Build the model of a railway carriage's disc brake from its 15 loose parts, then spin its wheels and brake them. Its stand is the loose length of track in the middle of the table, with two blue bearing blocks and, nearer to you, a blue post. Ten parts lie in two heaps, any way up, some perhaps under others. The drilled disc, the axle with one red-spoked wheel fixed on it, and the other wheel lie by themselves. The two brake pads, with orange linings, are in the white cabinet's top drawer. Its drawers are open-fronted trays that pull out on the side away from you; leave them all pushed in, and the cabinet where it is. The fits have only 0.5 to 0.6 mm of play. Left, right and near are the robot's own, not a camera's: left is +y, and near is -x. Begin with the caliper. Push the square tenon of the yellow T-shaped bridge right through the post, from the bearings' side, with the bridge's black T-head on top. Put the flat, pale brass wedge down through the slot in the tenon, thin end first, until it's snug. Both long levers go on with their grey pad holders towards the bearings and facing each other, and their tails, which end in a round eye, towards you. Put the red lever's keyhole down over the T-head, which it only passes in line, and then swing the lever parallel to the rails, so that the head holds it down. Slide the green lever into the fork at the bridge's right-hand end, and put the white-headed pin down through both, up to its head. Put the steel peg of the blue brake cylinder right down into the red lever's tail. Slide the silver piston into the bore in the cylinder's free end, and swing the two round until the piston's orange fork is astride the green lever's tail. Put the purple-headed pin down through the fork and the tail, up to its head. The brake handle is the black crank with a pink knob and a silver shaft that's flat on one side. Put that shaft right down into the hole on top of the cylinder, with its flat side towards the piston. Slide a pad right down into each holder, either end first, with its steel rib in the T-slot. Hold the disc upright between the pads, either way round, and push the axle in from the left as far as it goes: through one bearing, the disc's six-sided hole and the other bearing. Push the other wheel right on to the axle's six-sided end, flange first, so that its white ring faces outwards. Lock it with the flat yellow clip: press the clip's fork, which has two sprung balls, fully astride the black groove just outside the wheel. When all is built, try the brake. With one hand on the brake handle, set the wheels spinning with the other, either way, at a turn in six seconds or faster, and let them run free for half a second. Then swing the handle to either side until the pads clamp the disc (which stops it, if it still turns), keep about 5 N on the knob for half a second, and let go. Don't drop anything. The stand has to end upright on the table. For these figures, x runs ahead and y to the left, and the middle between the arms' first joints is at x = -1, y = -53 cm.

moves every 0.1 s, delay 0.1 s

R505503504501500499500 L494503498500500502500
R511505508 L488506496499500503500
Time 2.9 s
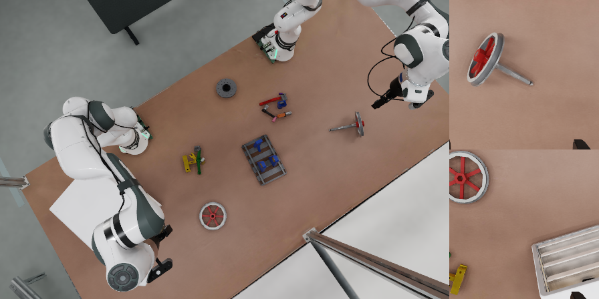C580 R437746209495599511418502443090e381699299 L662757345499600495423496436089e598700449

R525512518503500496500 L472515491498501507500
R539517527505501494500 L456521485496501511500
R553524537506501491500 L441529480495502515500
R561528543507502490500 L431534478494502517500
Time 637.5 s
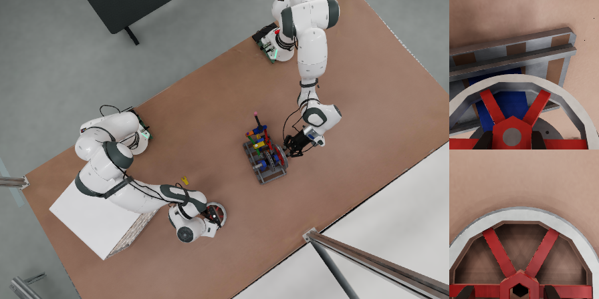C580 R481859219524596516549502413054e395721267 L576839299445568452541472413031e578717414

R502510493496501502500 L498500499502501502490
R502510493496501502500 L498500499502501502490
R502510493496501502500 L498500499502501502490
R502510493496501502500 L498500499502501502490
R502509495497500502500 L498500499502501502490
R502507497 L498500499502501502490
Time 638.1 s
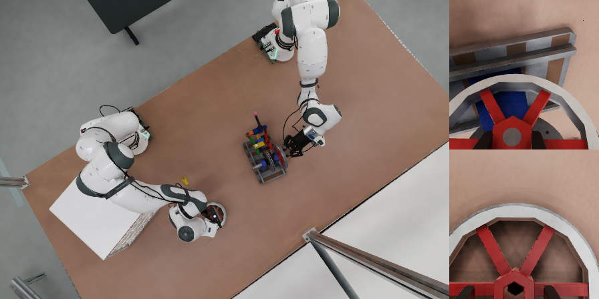C580 R481861218523596513549500413054e395722266 L576839299445568452541472413031e578717414

R502503498 L498500499502501502490
R500500498 L498500499502501502490
R499499499 L498500499502501502490
R498498499 L498500499502501502490
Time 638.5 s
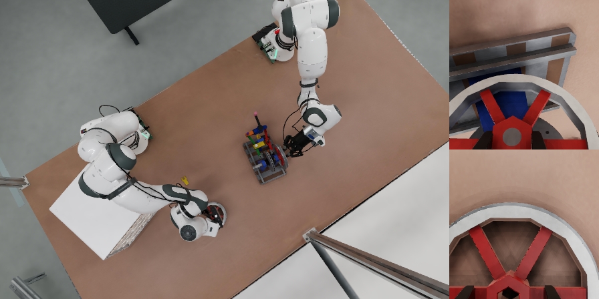C580 R482862217523597512549500413054e397723266 L576839299445568452541472413031e578717414

R498499501 L498500499502501502490
R499499501 L498500499502501502490
R499499501 L498500499502501502490
R499499501 L498500499502501502490
R499499501 L498500499502501502490
R499499501 L498500499502501502490
R499499501 L498500499502501502490
R499499501 L498500499502501502490
R499499501 L498500499502501502490
R499499501 L498500499502501502490
R499499501 L498500499502501502490
R499499501 L498500499502501502490
R499499501 L498500499502501502490
R499499501500500500460 L498500499502501502490
R499499501500500500460 L498500499502501502490
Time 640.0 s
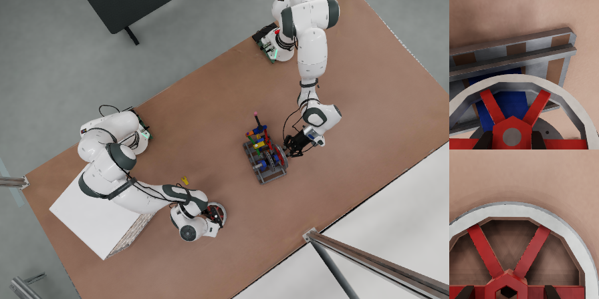C580 R482862217523597512549500413044e397723266 L576839299445568452541472413031e578717414

R499499501500500500460 L498500499502501502490
R499499501500500500465 L498500499502501502490
R499499501500500500469 L498500499502501502490
R499499501500500500469 L498500499502501502490
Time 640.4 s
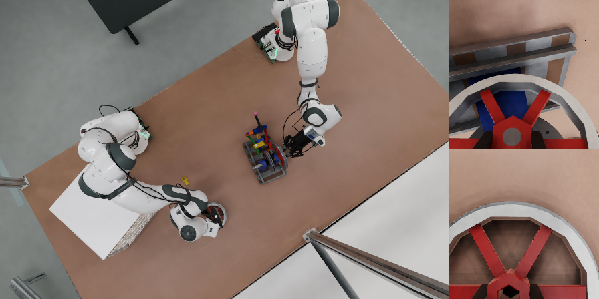C580 R482862217523597512549500413031e396723266 L576839299445568452541472413031e578717414

R499499501500500500469 L498500499502501502490
L498500499502501502490
L498500499502501502490
L498500499502501502490
L498500499502501502490
L498500499502501502490
L498500499502501502490
L498500499502501502490
L498500499502501502490
L498500499502501502490
L498500499502501502490
L498500499502501502490
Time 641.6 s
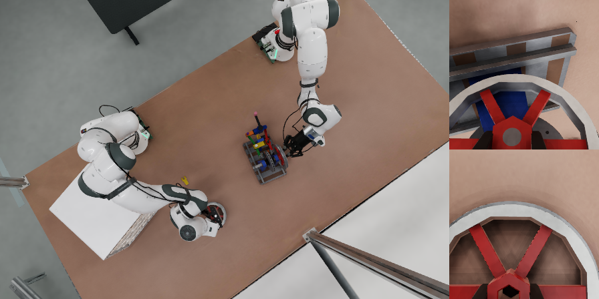C580 R482861217523597512549500413031e396722266 L576839299445568452541472413031e578717414

L498500499502501502490
R501496499 L498500499502501502490
R501493499 L498500499502501502490
R501482500500501500490 L498500499502501502490
R501472501 L498500499502501502490
R503463506504509499490 L498500499502501502490
R506457511508516498490 L498500499502501502490
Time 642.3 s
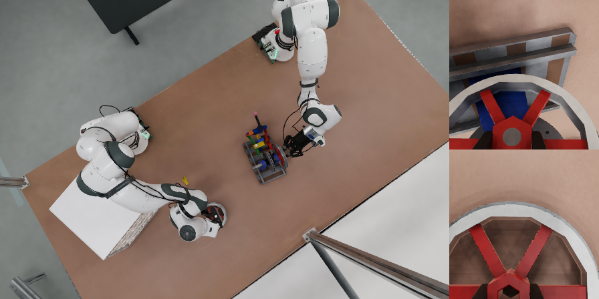C580 R482856217523597512547499412031e395720268 L576839299445568452541472413031e578717414

R512462520515530497490 L498500499502501502490
R518468527521540496490 L498500499502501502490
R523478533527549496490 L498500499502501502490
R527486536531555496490 L498500499502501502490
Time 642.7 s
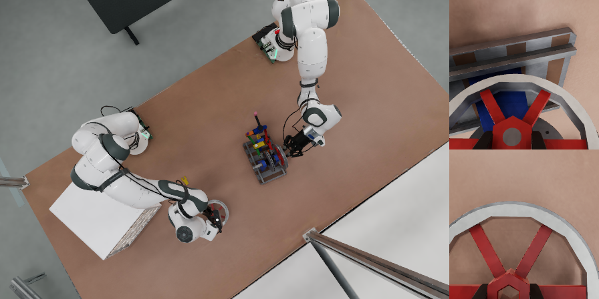C580 R487845225532593519506519402031e393715273 L576839299445568452541472413031e578717414

R529490537535557498490 L498500499502501502490
R529491536538557499490 L498500499502501502490
R530490534541555501490 L498500499502501502490
R532488534543554502490 L498500499502501502490
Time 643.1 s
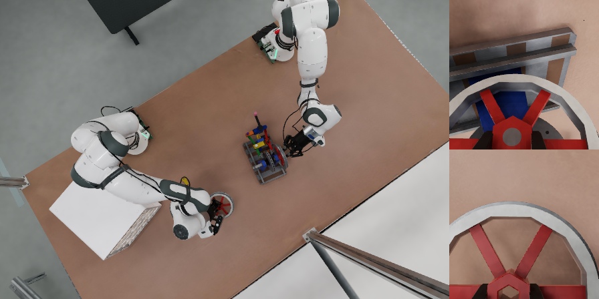C580 R493844235544585529458547423031e393714274 L576839299445568452541472413031e578717414

R533488533545552504490 L498500499502501502490
R535488532547551505490 L498500499502501502490
R536489532550549506490 L498500499502501502490
R537490532551547507490 L498500499502501502490
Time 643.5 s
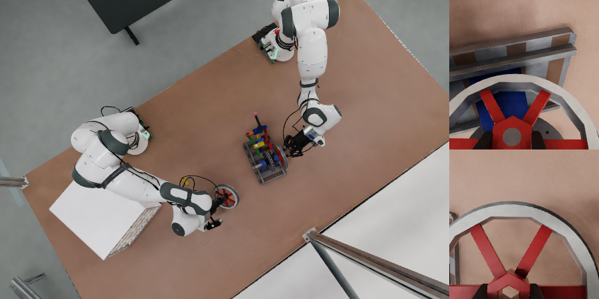C580 R501840248557572540424565491031e394714274 L576839299445568452541472413031e578717414

R538492532553545508490 L498500499502501502490
R539493531555543509490 L498500499502501502490
R540494531557540510490 L498500499502501502490
R540493529559538511490 L498500499502501502490
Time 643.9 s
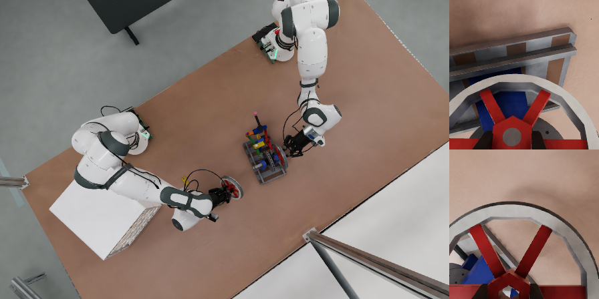C580 R508838258566559547425546548031e395716273 L576839299445568452541472413031e578717414

R541493529560535512490 L498500499502501502490
R542492528561532513490 L498500499502501502490
R543492527562529514490 L498500499502501502490
R544491526563527515490 L498500499502501502490
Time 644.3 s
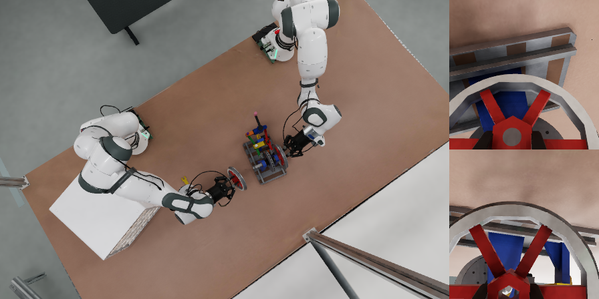C580 R515836270573542554444492582031e396720269 L576839299445568452541472413031e578717414

R542492521557523513490 L498500499502501502490
R540494516551519511490 L498500499502501502490
R536500509539514507490 L498500499502501502490
R533504503529511504490 L498500499502501502490
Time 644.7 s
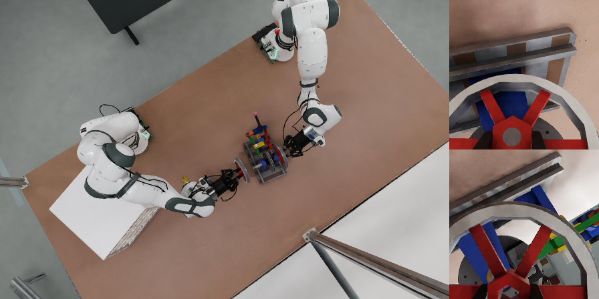C580 R521834279577527558465442573031e398725265 L576839299445568452541472413031e578717414

R529509498518508501490e517527486 L498500499502501502490
R527512495511507499490e517525488 L498500499502501502490
R524512493506505498490 L498500499502501502490
R522512492504505498490 L498500499502501502490
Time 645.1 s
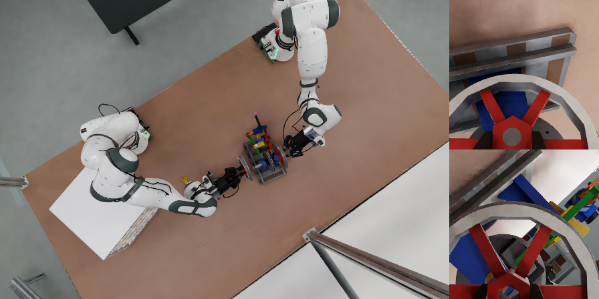C580 R524837281578522559469432567031e400729262 L576839299445568452541472413031e578717414

R520509491504505498490 L498500499502501502490
R518507491503505498490 L498500499502501502490
R517506491503505498490 L498500499502501502490
R516505491503505498490 L498500499502501502490
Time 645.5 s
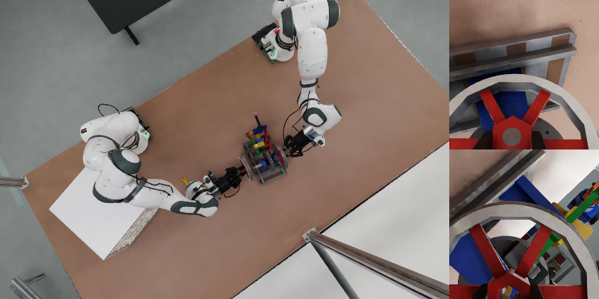C580 R525838281578522559469432566031e402731261 L576839299445568452541472413031e578717414

R516505491503505498490 L498500499502501502490
R516505491503505498490 L498500499502501502490
R514505493502503498490 L498500499502501502490
R510504495501502498490 L498500499502501502490
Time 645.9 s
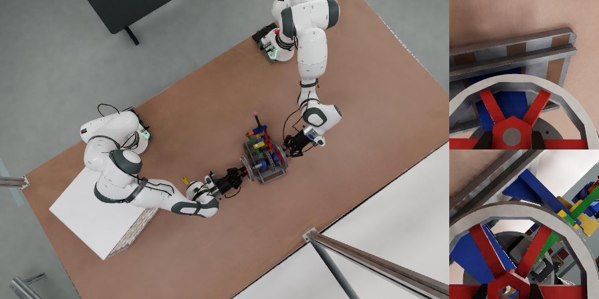C580 R528838279580520557471431566031e403732261 L576839299445568452541472413031e578717414

R506502497 L498500499502501502490
R502500498 L498500499
R499498499 L498500499
R498497500 L498500499502501502490
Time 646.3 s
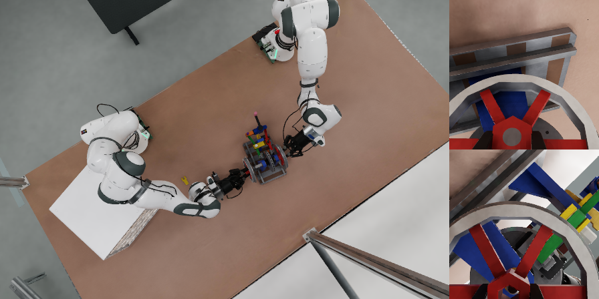C580 R530840279581519556471430566031e404734260 L576839299445568452541472413031e578717414

R497497501 L498500499
R497497501 L498500499
R499498502 L499500500501501501490
R501498503500501499490 L500500500500500500490
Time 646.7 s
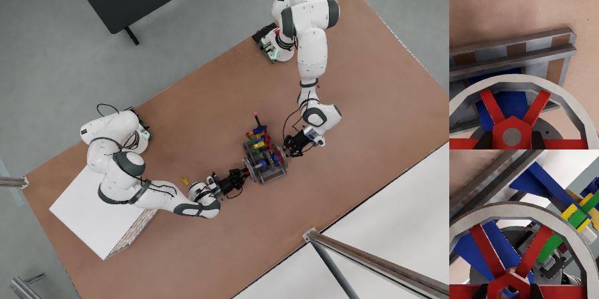C580 R530839279581518556470431566031e404735260 L576839299445568452541472413031e578717414

R504498505
R507498507 L499500499
R509499509 L498500499
R511500510 L497500499
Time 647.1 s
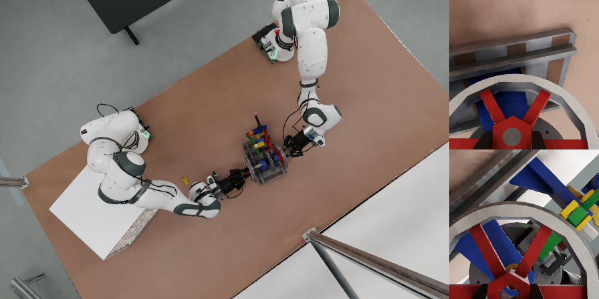C580 R531839280582517555470431566031e405735260 L576839299445568452541472413031e578717414

R513501508 L496500498
R514502507 L495500498
R516502508499501501490 L493500497
R518501509497501501490 L491500496
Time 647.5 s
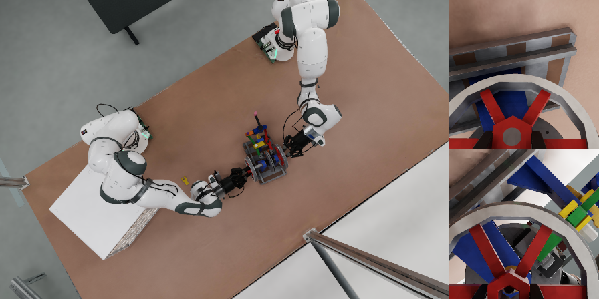C580 R533839281582518555471431567031e406735261 L576839299445568452541472413031e578717414

R519501510499501501490 L490500496
R518501509501501500490 L490500496
R517501508504501500490 L490500496
R517501508506500499490 L490500496
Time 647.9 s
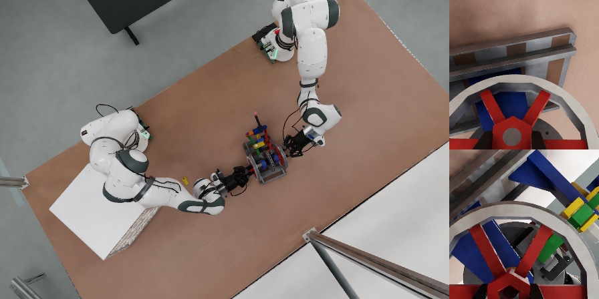C580 R537839282582518554471432567031e408736262 L576839299445568452541472413031e578717414

R517501509502498498490 L490500496
R518500509499497498490 L491500496
R517500509499496500490 L491500496
R516500508501496503490 L491500496
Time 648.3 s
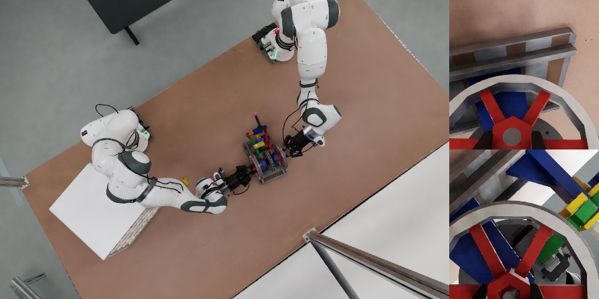C580 R541839284582516554470432566031e410738261 L575839299445568452541471413031e578717414

R515500508503497505490 L490499496501500501490
R514501508505497506490 L489499496503500502490
R511501507506498506490 L488499495506500503490
R509501506507498504490 L487499495508501504490
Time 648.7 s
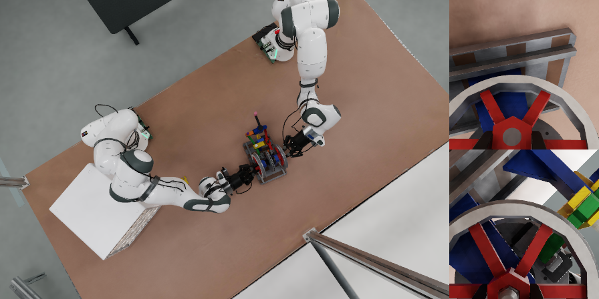C580 R543839285582517555472429564031e412739262 L575839299445569452542473413031e578717414

R507501505505498502490 L487499494506501504490
R508501506502498501490 L486500494503501503490
R508501506497498499490 L486500494497502501490
R508501506493498497490 L486500494493502499490
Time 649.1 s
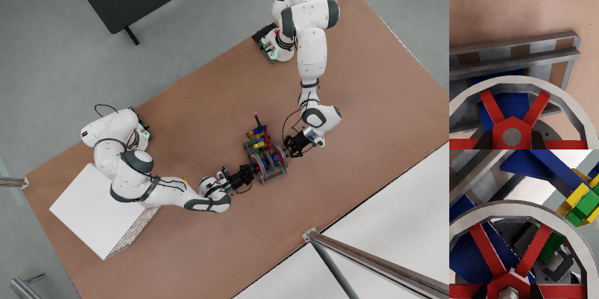C580 R543839285582517555472428564031e412739262 L576839299446570454542475413031e577717414

R508500506489498495490 L486500494489502498490
R500500500500500500490 L500500500500500500490
R500500500500500500490 L500500500500500500490
hold
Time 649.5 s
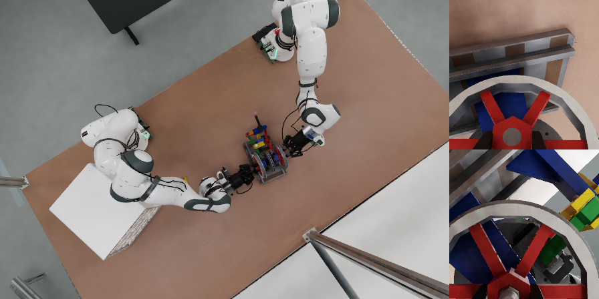C580 R543839285582517555470432567031e412739262 L575839299446569451542471414031e577717414

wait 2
R501500501502501501490 L497500498502500501490
R502500501504502502490 L494500497503500501490
R504500502507502504490 L491500496506501503490
R507500503509502505490 L488500494508501504490
